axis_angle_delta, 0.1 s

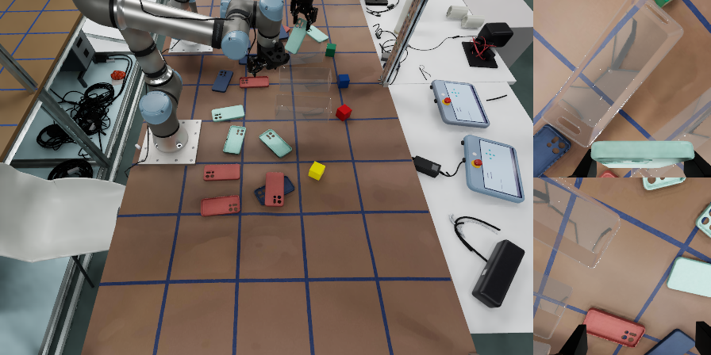R 415 -194 233, -10 21 -97, -89 -46 -1, 88. L 592 137 219, -5 -9 -99, 71 -70 2, 74. Camera 431 -1136 1006, -1 50 -87, 100 -1 -1

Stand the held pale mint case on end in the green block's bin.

right position: -6.2 -9.1 -2.5; rotation: -0.18 -0.11 0.98 19.3
left position: 5.3 4.5 -0.1; rotation: 0.31 -0.45 -0.83 28.2; gripper: 5.0
